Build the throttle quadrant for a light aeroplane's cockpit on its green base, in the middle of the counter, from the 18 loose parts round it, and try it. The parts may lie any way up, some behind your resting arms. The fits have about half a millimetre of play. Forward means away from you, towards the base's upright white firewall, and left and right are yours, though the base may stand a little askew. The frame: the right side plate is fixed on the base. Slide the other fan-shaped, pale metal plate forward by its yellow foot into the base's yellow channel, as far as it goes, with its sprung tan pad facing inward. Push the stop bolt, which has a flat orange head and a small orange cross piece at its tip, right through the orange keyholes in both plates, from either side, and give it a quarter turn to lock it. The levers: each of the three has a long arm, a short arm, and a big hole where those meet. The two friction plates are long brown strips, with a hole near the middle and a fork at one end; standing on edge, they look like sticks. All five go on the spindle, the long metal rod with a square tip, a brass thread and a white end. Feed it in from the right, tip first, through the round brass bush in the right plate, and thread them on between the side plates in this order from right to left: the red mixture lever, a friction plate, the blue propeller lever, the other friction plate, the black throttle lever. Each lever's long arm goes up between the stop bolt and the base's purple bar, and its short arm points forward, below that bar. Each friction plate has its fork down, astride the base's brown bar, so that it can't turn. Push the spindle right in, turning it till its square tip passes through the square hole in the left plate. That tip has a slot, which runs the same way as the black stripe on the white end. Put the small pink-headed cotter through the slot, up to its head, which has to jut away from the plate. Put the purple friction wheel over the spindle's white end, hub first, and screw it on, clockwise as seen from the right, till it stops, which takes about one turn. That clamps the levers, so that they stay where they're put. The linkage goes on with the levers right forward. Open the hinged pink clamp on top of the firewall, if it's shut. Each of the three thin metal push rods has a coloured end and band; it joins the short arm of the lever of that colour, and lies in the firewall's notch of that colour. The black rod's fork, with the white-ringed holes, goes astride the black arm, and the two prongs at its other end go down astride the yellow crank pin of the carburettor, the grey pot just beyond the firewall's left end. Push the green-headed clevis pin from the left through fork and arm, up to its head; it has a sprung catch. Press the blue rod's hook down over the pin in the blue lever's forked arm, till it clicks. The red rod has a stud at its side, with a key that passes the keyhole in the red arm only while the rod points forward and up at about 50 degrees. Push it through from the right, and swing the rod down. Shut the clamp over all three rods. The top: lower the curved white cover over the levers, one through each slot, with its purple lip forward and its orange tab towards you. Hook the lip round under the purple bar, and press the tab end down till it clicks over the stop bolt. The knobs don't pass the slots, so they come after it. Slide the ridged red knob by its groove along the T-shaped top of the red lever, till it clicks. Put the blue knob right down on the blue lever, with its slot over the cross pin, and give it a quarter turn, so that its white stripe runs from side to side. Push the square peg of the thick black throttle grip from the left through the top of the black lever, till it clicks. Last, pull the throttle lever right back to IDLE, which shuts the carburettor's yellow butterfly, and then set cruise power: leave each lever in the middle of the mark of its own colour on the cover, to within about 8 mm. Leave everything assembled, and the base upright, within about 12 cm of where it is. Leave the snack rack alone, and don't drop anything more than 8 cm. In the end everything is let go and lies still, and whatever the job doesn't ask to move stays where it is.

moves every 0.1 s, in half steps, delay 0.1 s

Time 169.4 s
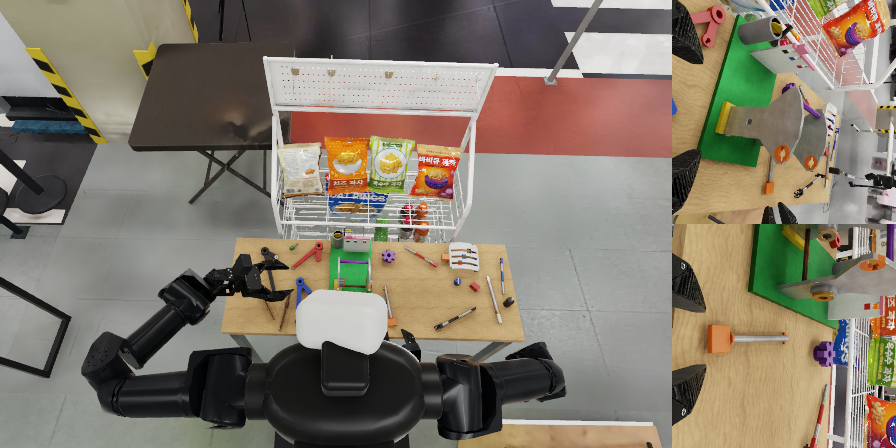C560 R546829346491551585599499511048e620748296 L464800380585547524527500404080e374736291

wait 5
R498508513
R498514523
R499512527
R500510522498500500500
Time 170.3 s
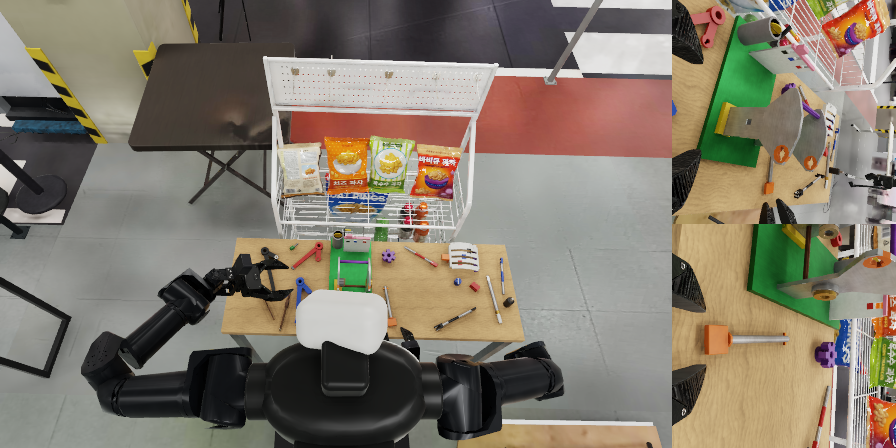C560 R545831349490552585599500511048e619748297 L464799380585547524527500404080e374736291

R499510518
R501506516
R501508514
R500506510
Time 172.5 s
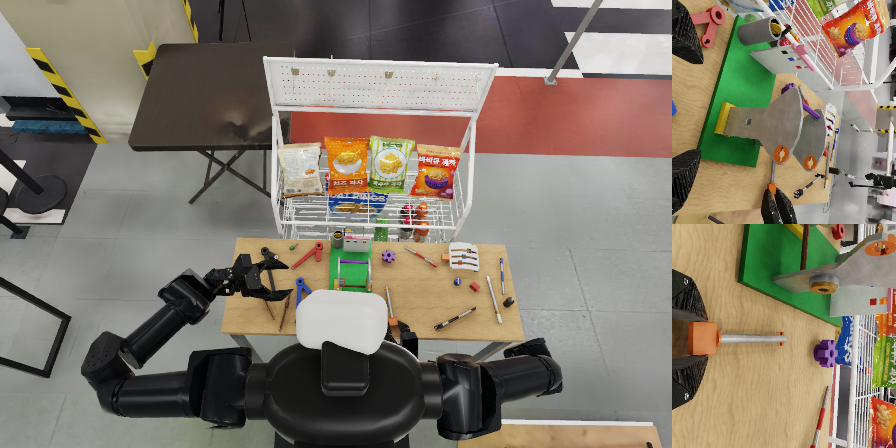C560 R546830354491553584599498511030e620746298 L464799380585547524527500404080e374736291

R501414486501484504490
R511410473500474502490
R512406467501466504490
R522416476500466502490
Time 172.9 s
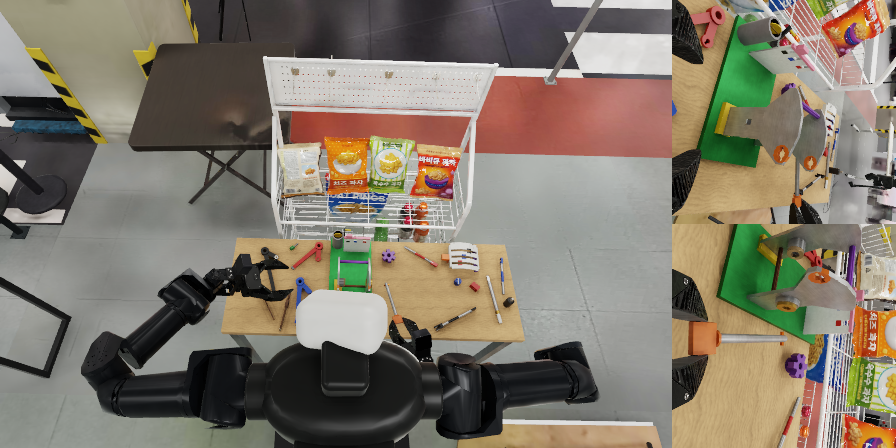C560 R548813350477553582596500527030e629727291 L464799380585547524527500404080e374736291

R522424488500466502490
R526438509498466502490
R531450525496466503490
R534460542498466502490
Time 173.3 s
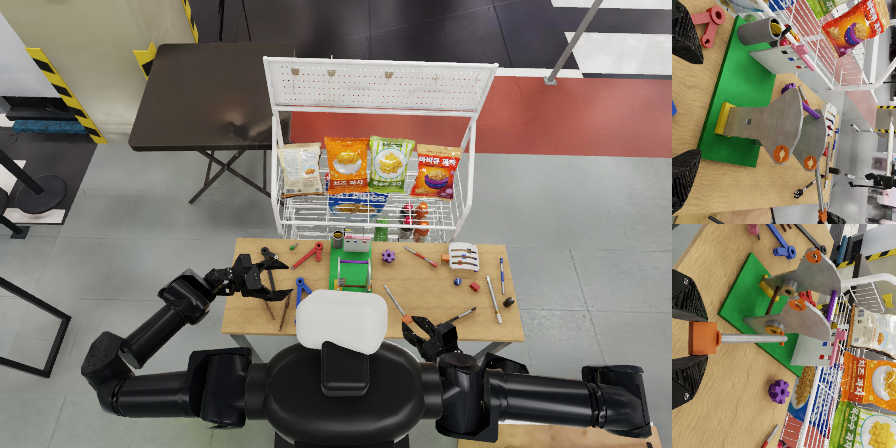C560 R552800347455554571586504552030e632702275 L464799380585547524527500404080e374736291

R538472550500466500490
R538480554502466500490e498498488
R536482554502466500490e502514500
R535486557506466499490
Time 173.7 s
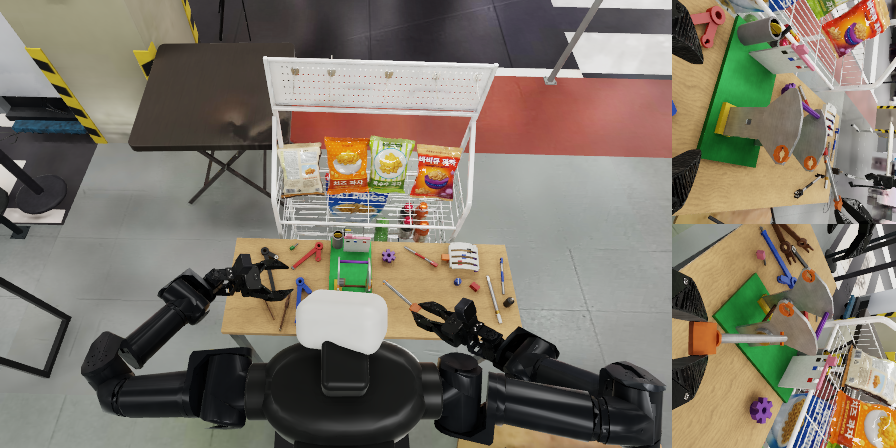C560 R559795354437555555569507572030e631696272 L464799380585547524527500404080e374736291

R531490557510466500490
R530496553510466500490
R528498552510466500490
R517502546508466501490
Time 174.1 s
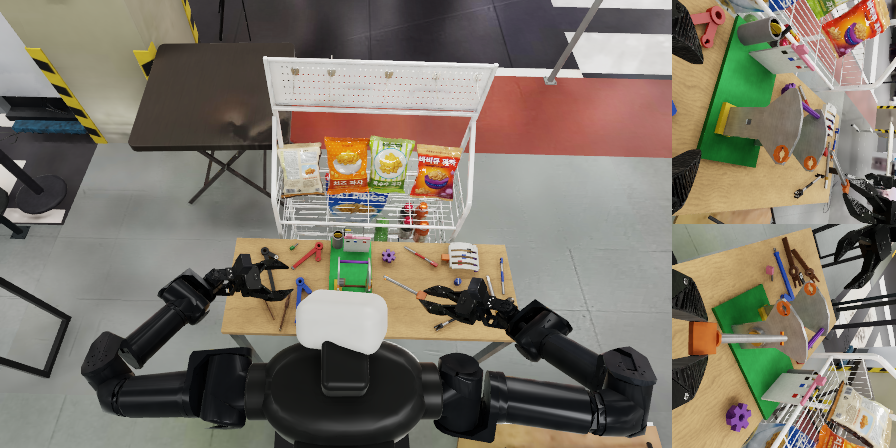C560 R564794363424552538547504588030e632703279 L464799380585547524527500404080e374736291

R509506539508466501490
R495510527506466501490
R490514520504472499490
R488510514504480499490
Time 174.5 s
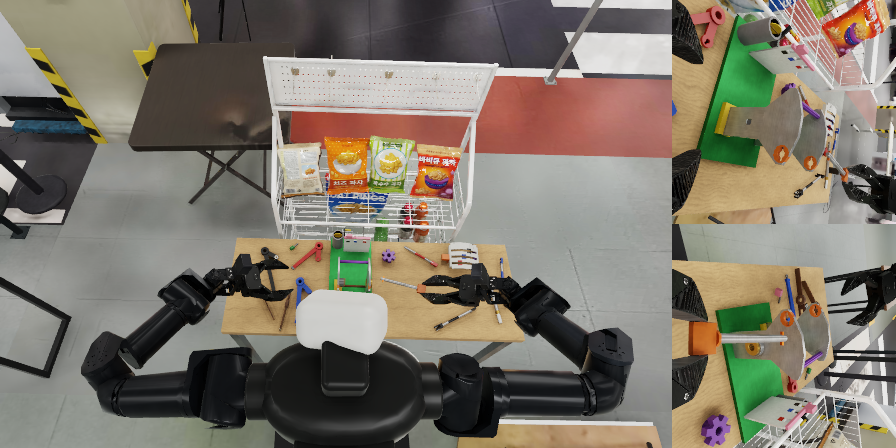C560 R563796369415550518521501598030e632713291 L464799380585547524527500404080e374736291

R492508510502484502490
R491508506500486502490
R489506506502486500490
R489504504502486500490
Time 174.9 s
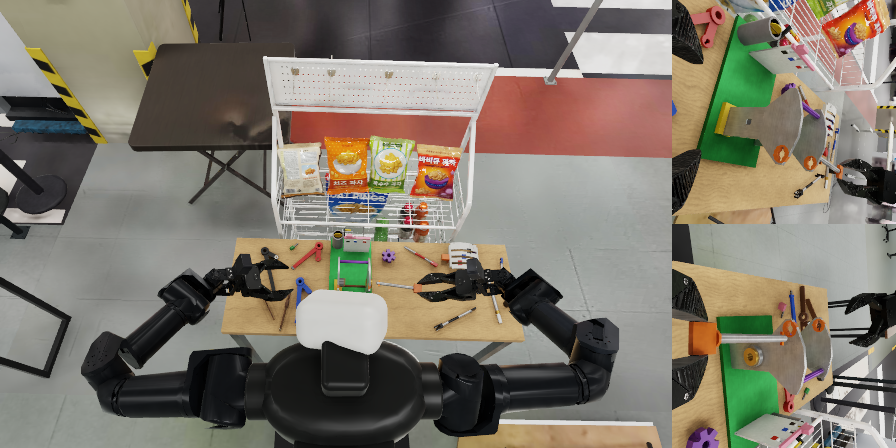C560 R561798370414550509510501599030e631718297 L464799380585547524527500404080e374736291

R487504505502486502490
R491506504502490500490
R495502505
R499498504
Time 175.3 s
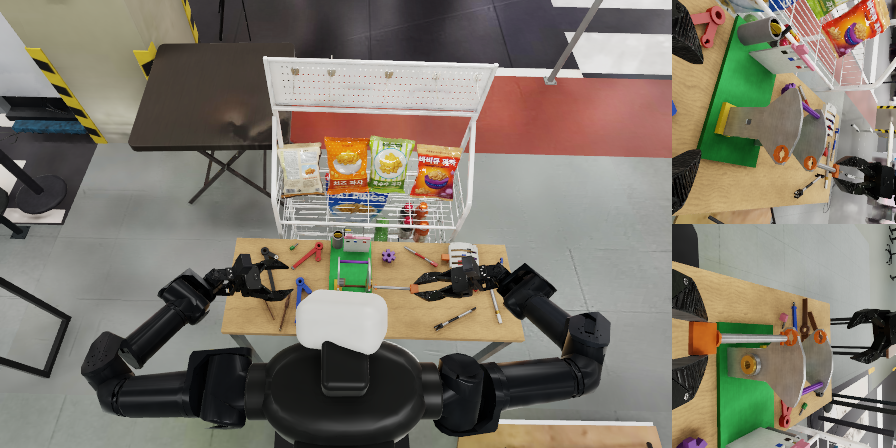C560 R560800370413550503504500600030e630720301 L464799380585547524527500404080e374736291

hold
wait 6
R498498498502498500490
R496498499504496501490
R496496499
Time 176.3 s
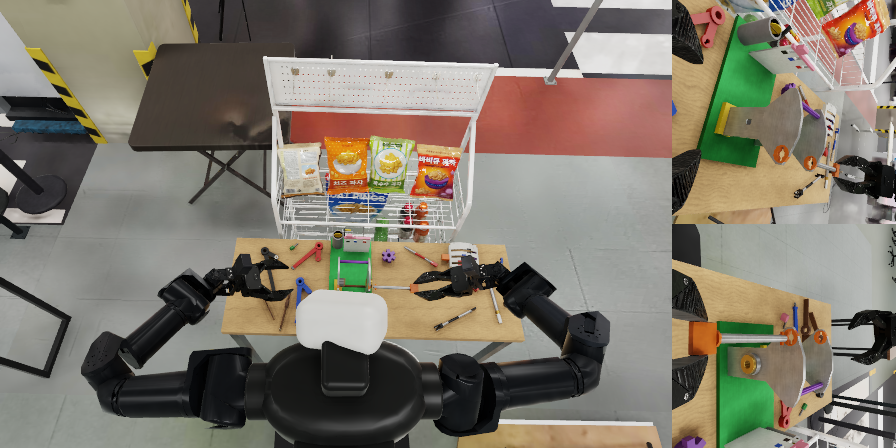C560 R559799371413549503502498600030e629720301 L464799380585547524527500404080e374736291

hold
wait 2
R502502498
R502504498
hold
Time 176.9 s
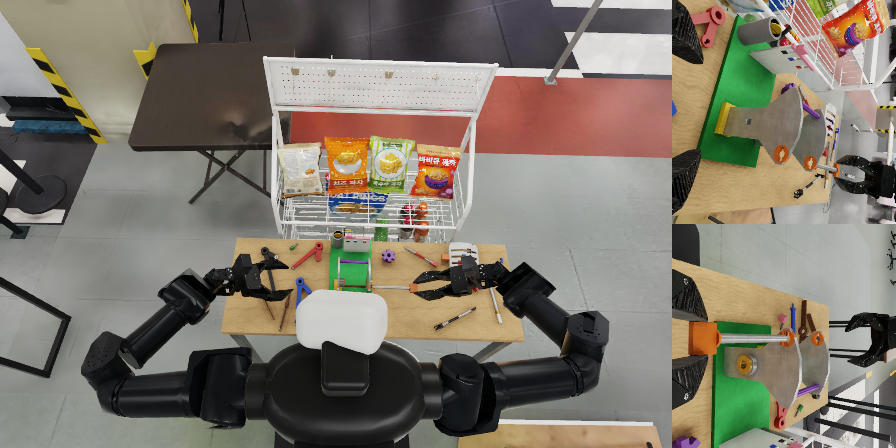C560 R559799370413549503502498600030e629721301 L464799380585547524527500404080e374736291

hold
hold
hold
R498500502
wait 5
R494500501
R488500502
R486498501
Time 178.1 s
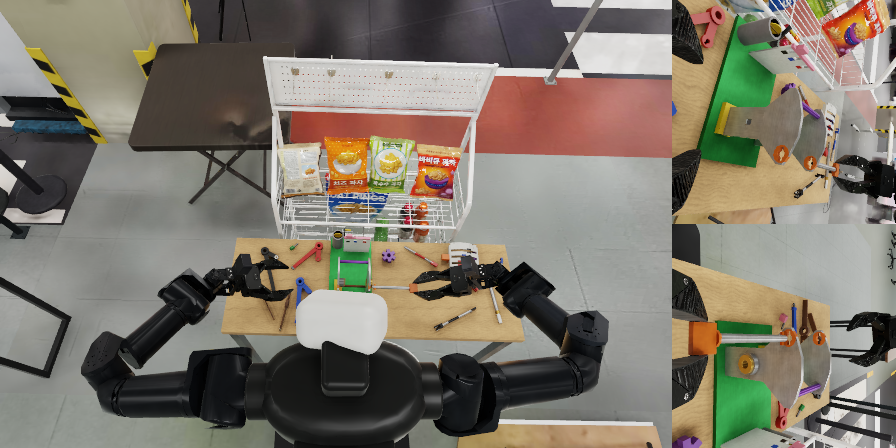C560 R559799371413549503502499600030e629721302 L464799380585547524527500404080e374736291

R486498501
R484498501
R486496501
R484496501
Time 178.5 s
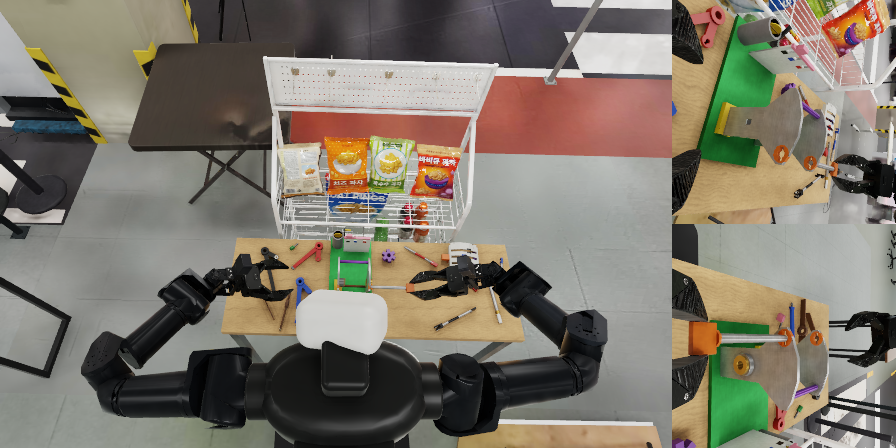C560 R556799371413549502502499600030e629721302 L464799380585547524527500404080e374736291

R484498503
R486496503
R492496501
R496498501
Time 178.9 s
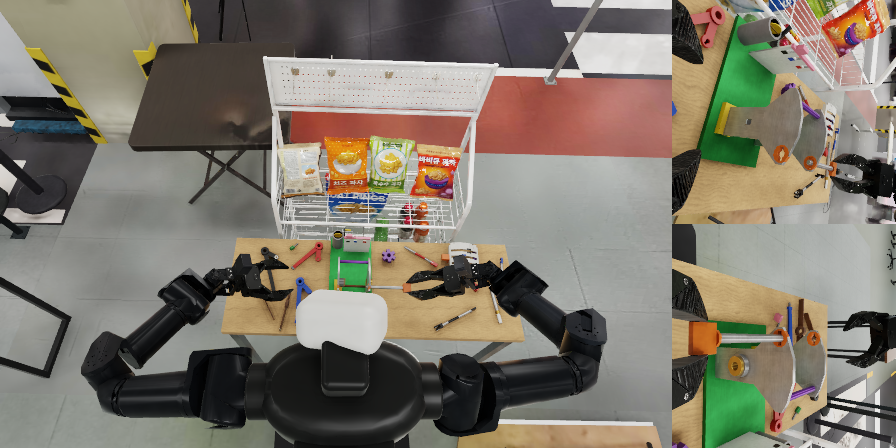C560 R554799371413549502502499600030e629721302 L464799380585547524527500404080e374736291

R496498501
R498498500
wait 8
R486498501
R472498501
R466498502
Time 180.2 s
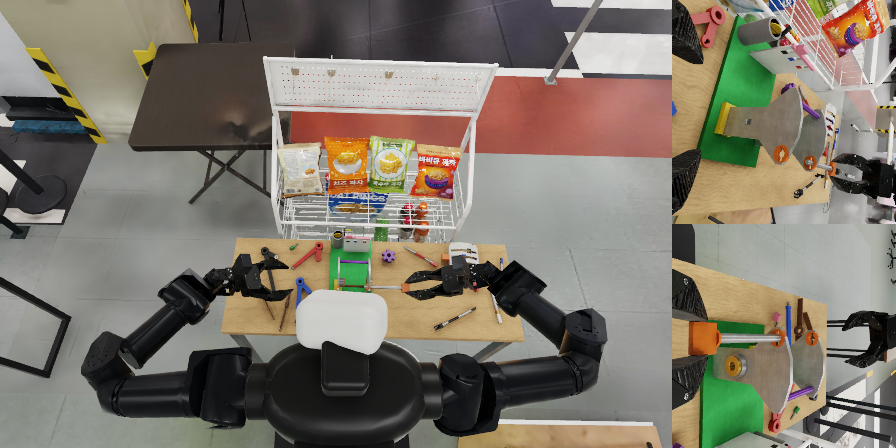C560 R552799371413549503502498600030e629721302 L464799380585547524527500404080e374736291

R466498502
R465500500
R465500500
R465500500
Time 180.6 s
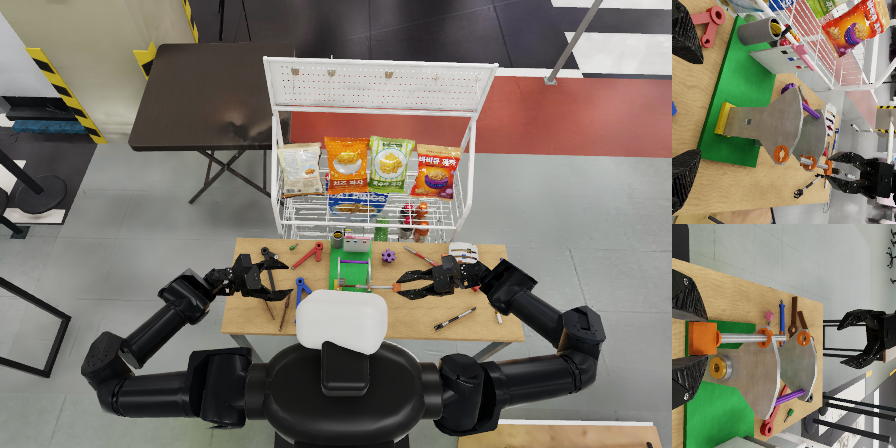C560 R545799371413549503502498600030e629722303 L464799380585547524527500404080e374736291

R465500500
R469500500
R474500501
R480500500
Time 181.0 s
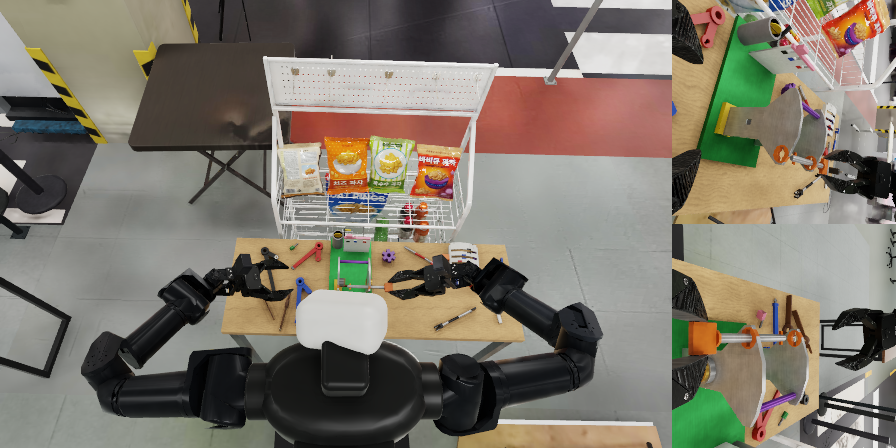C560 R539799371413549503502498600030e628722305 L464799380585547524527500404080e374736291

R488500500
R488500500
R486500501
R484500501
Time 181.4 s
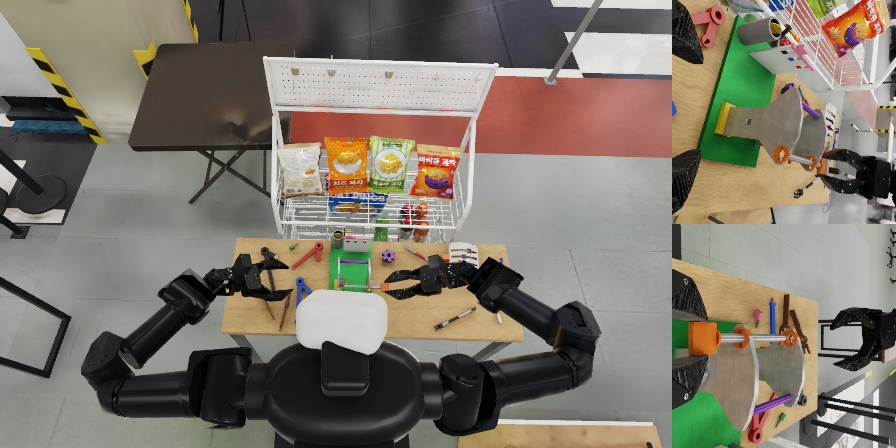C560 R536799371413549503502498600030e628723306 L464799380585547524527500404080e374736291

R484500501
R486500501
R492500499
hold
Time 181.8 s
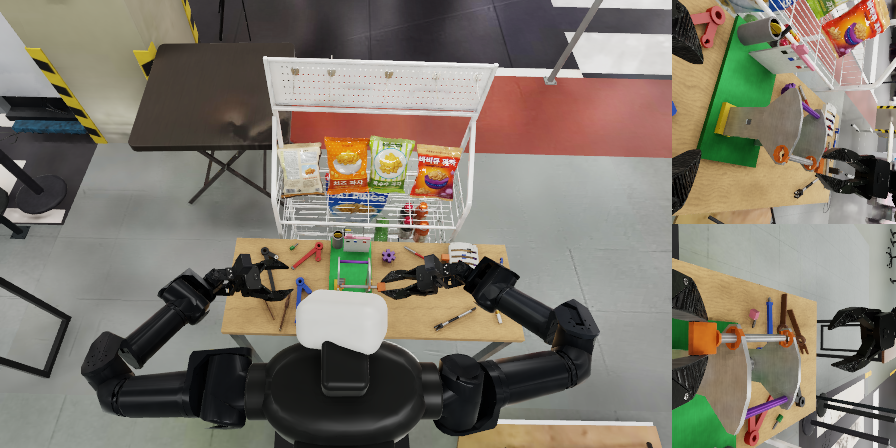C560 R533799371413549503502498600030e627723307 L464799380585547524527500404080e374736291

hold
hold
R498498502
hold
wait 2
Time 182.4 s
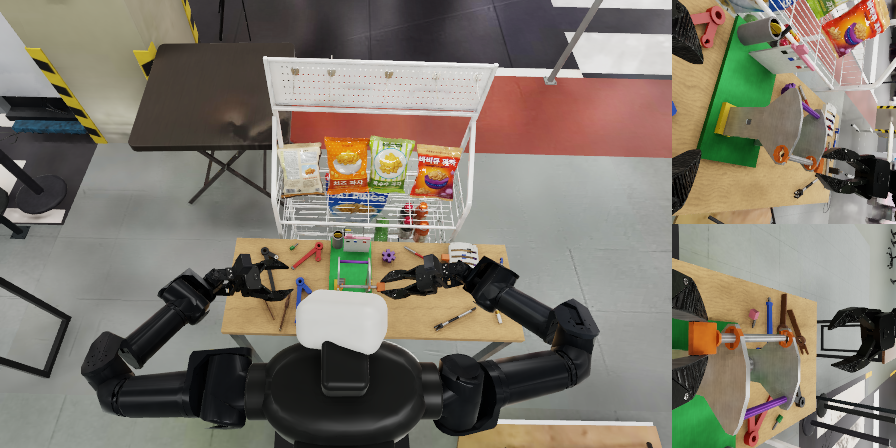C560 R533799371413549503502498600030e627723307 L464799380585547524527500404080e374736291

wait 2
R501496504
R501496504
R501496504
R501496504
R501496504
R501496504
R501496504
R501496504
R501498504
R501498504
R494498503
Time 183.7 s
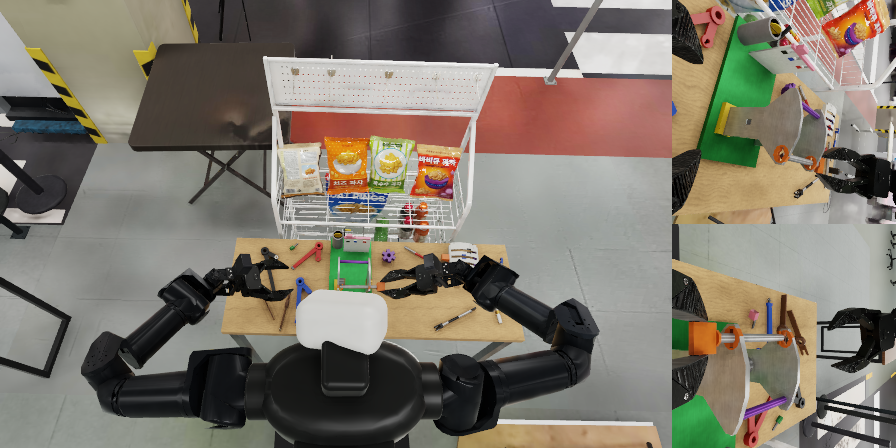C560 R533799371413549502502499600030e627723307 L464799380585547524527500404080e374736291

R488500502
R488500500
R500500500
R500500500
hold
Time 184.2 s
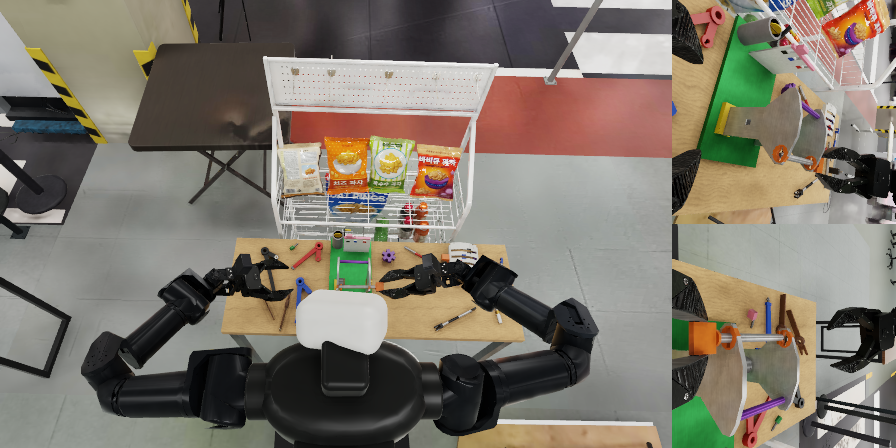C560 R532799371413549502502499600030e627724307 L464799380585547524527500404080e374736291

hold
R502500500
R506500499
R506502499500502502490
R504504497499504506490
R502506498499504504490
R502506500
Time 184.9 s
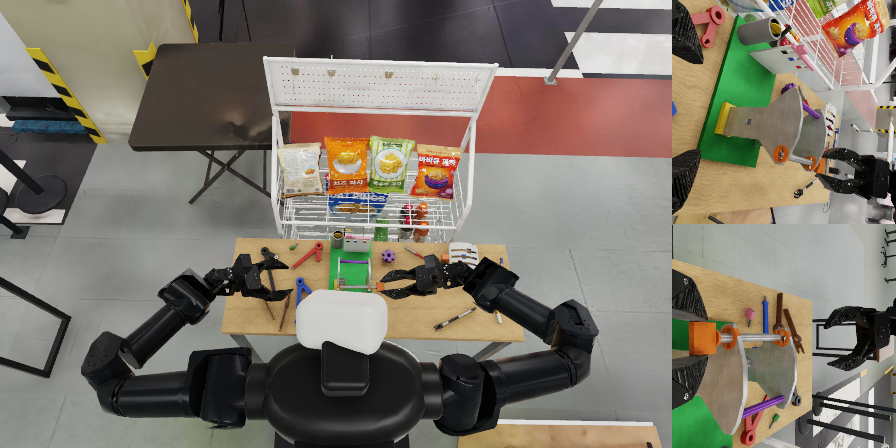C560 R533799371412547503503499600030e627724307 L464799380585547524527500404080e374736291

R502504500
R502504500
R502504500
R502504500
R502504500
R502504498
R500506500
R500508500
R502508500
R502508500
R502508500
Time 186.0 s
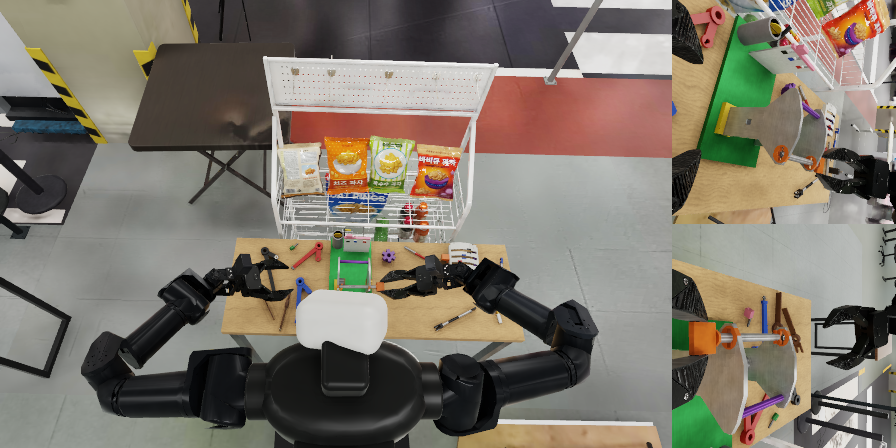C560 R533799371412547504503499600030e627724307 L464799380585547524527500404080e374736291

R502508500
R502508500
R502508500
R502508500
R502508500
R496508499
R490506500
R490506500
R490506500
R500500500
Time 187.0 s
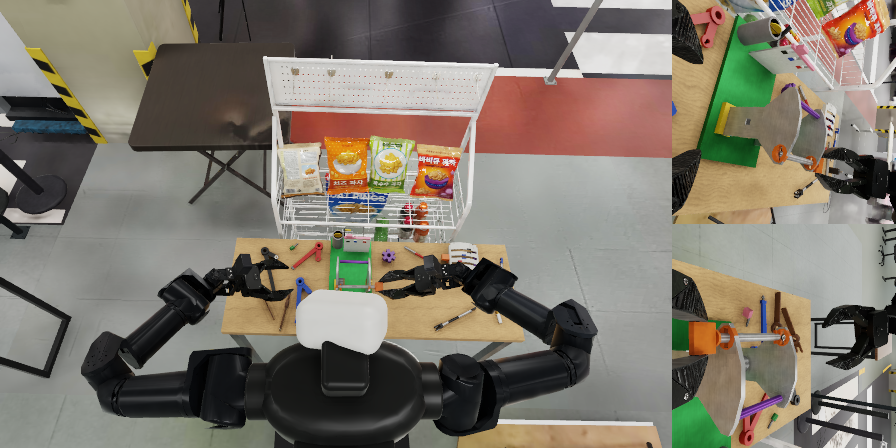C560 R532799371412547504504499600030e627724307 L464799380585547524527500404080e374736291

hold
R500500498
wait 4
R500500498
hold
hold
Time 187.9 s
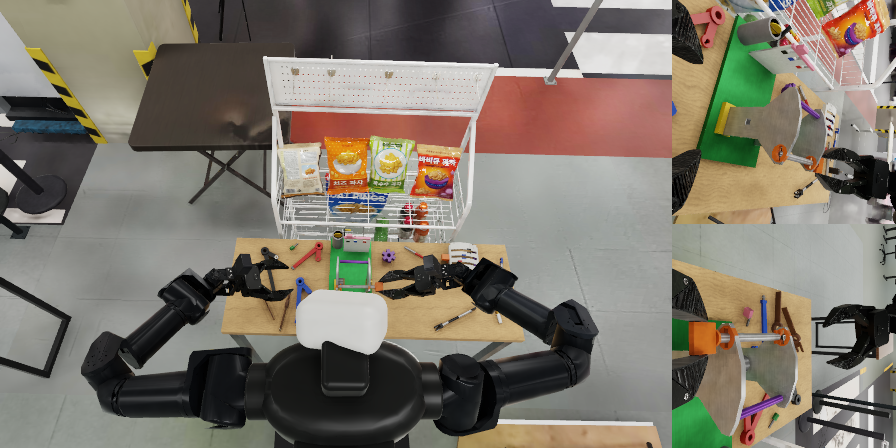C560 R532799371412547504504499600030e627724307 L464799380585547524527500404080e374736291

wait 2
R494500499
R487502498501500504490
R500500500500500500490
R500500500
R500500498
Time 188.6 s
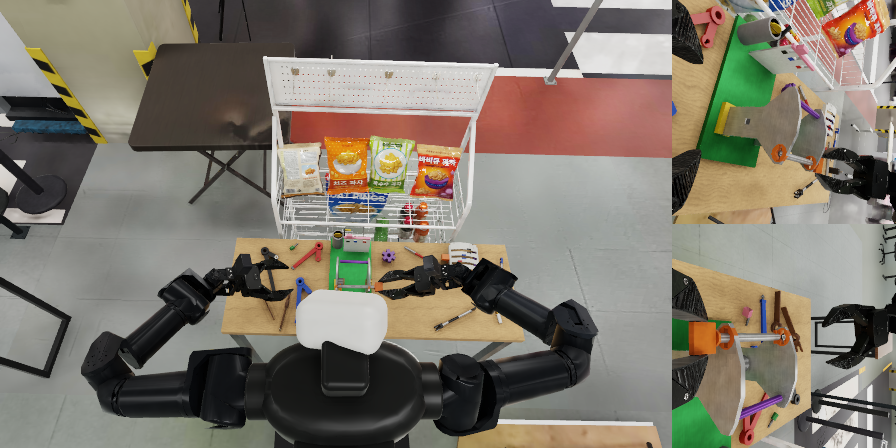C560 R531799371412547504504499600030e627724307 L464799380585547524527500404080e374736291

R502500498
hold
R500498498
R500496500
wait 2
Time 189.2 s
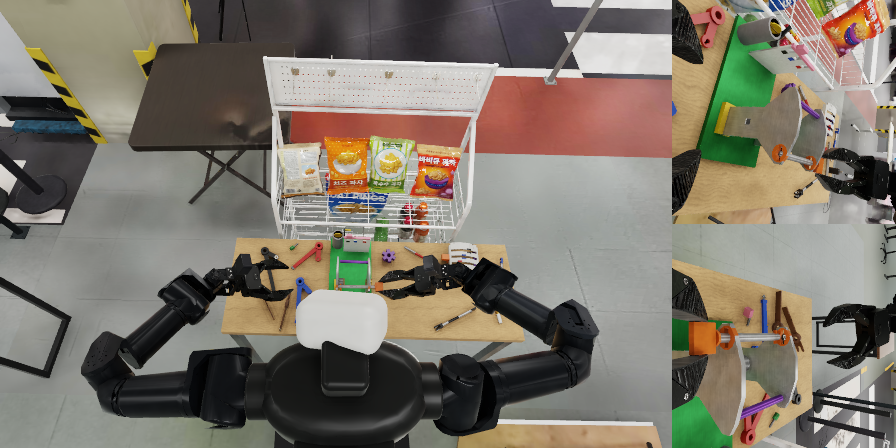C560 R532799371412548504504499600030e627724306 L464799380585547524527500404080e374736291

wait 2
R494500499501500504490
R488502500501500506490
R486502499499500506490
R500500500500500500490
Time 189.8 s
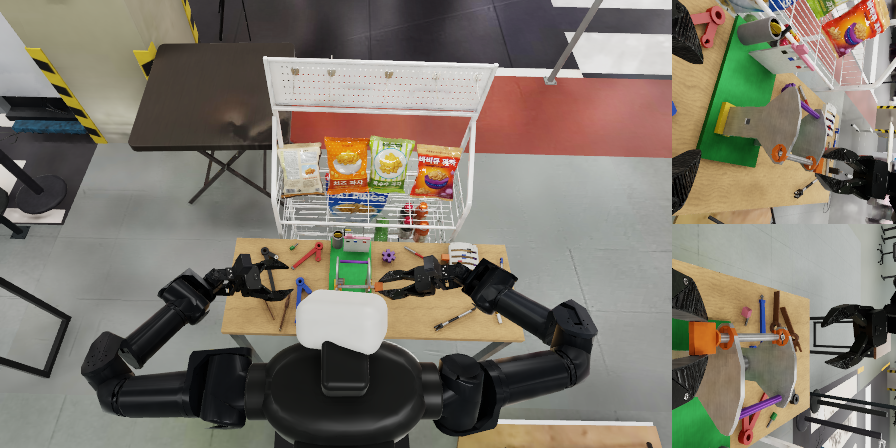C560 R531799371411546504504499600030e627724307 L464799380585547524527500404080e374736291

R500500500500500500490
hold
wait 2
R502500500
R504500499
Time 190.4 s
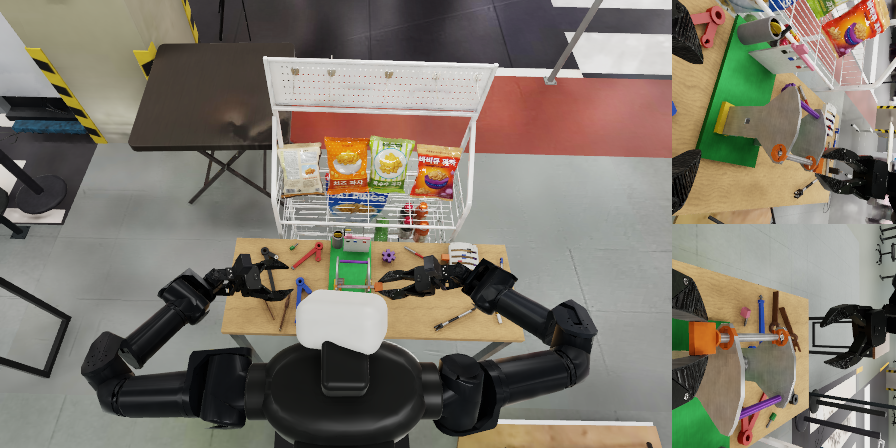C560 R531799371411546504504499600030e627724307 L464799380585547524527500404080e374736291

R504506499499502506490
R502510500498504513490
R502510500499502508490
R502508500
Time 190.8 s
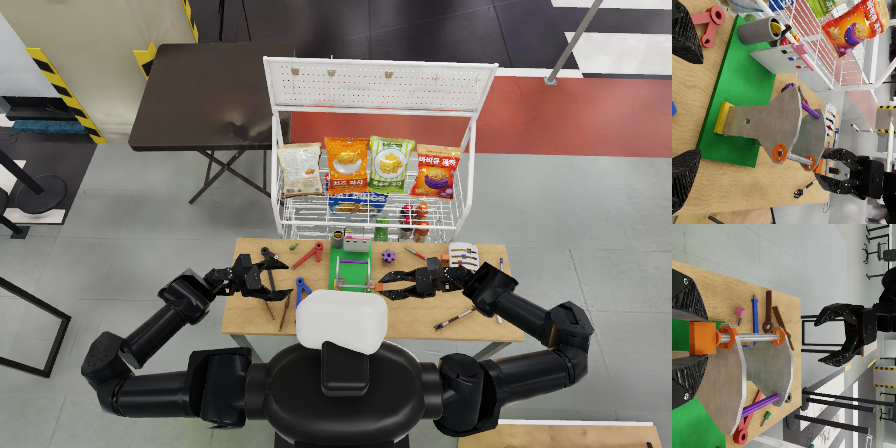C560 R531799371409541505505499600030e626726307 L464799380585547524527500404080e374736291

R502506500
R502506500
R502506500
R502506500
R502506500
R504506499
R504506499
R504506499
R504506499
R504506499
R504508499
R504512499
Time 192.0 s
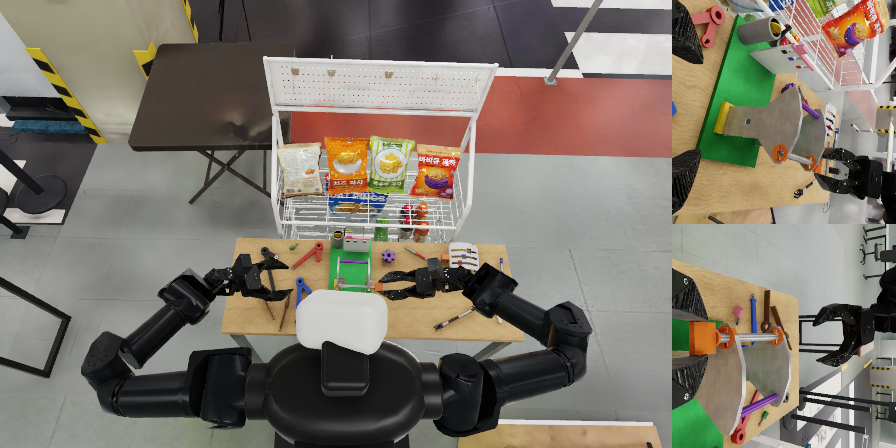C560 R531799371408540505505499600030e626727307 L464799380585547524527500404080e374736291

R504512499
R504512499
R506512499
R506512499
R506512499
R506512499
R506512499
R506512499
R500510500
R494508499
R490508500
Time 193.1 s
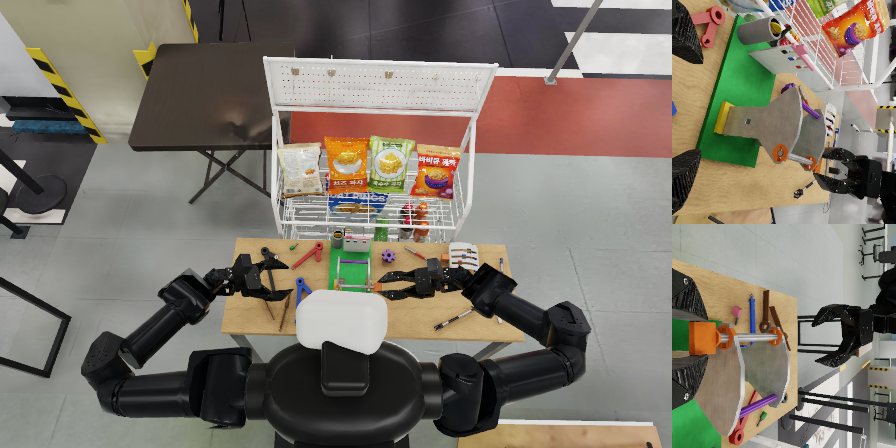C560 R530799371408539505505499600030e626727308 L464799380585547524527500404080e374736291

R490506500
R490506500
R488504500
R494504499
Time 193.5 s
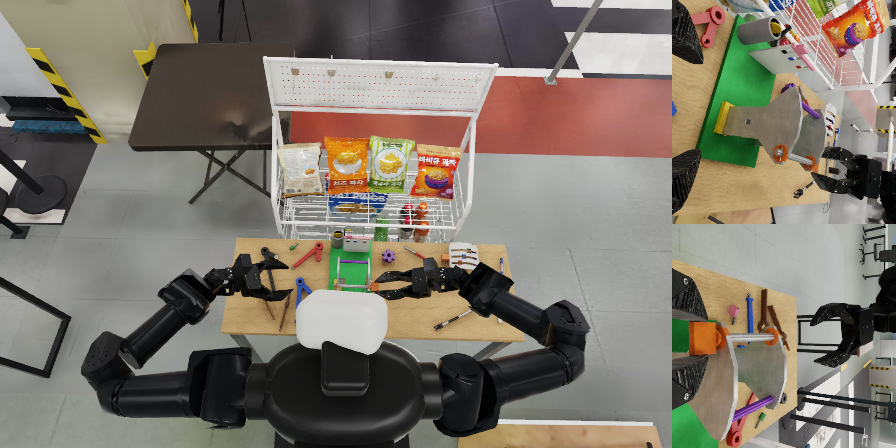C560 R528799371408540505505499600030e626727308 L464799380585547524527500404080e374736291

R500500500
hold
R502500498
R502498498
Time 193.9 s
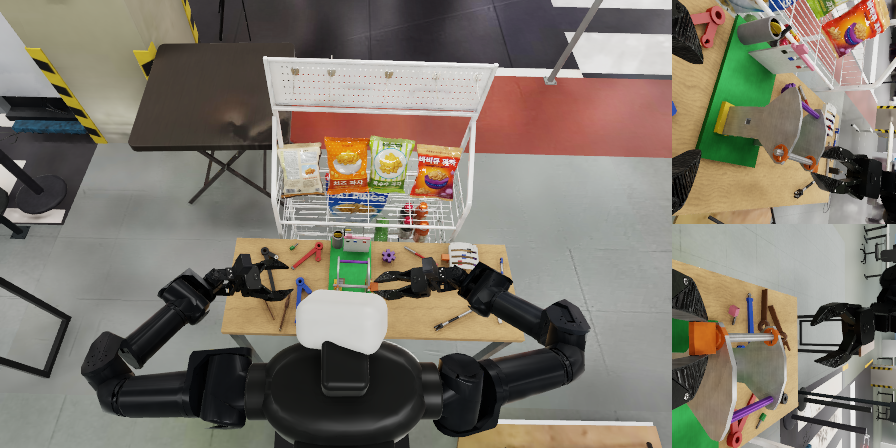C560 R528799371409540505505499600030e626727308 L464799380585547524527500404080e374736291

hold
hold
hold
R502500498514500499490
R502500498530500498490
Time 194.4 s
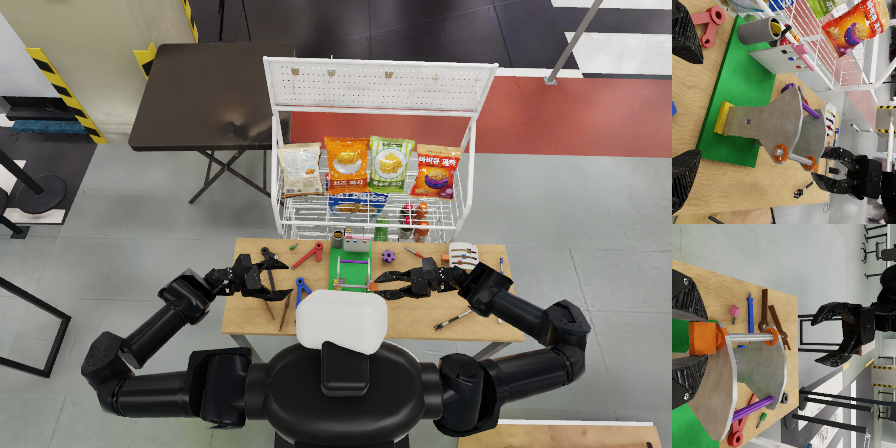C560 R528799371409541506505497600030e626727308 L464799380585547524527500404080e374736291

R502500498533500500490
R502500498533500500490
R502500498533500500490
R502498498533500500490
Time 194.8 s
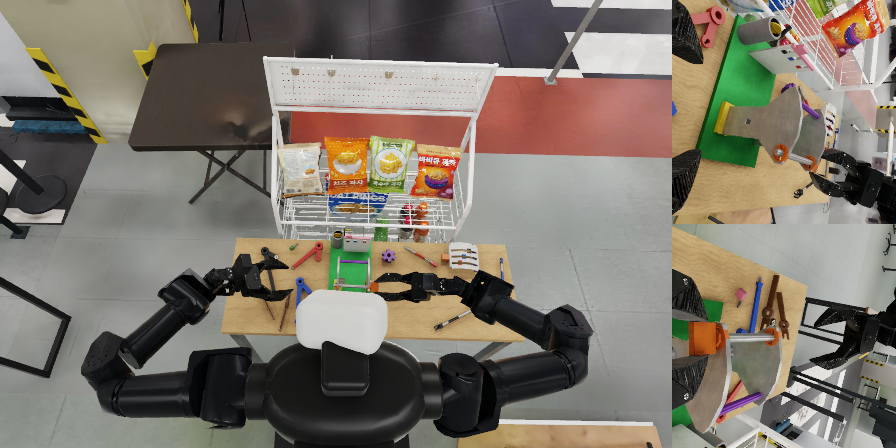C560 R528799371409539516505472596030e627727305 L464799380585547524527500404080e374736291

R500498498532500498490
R500498498532500498490
R500500498533500500490
R500500498533500500490
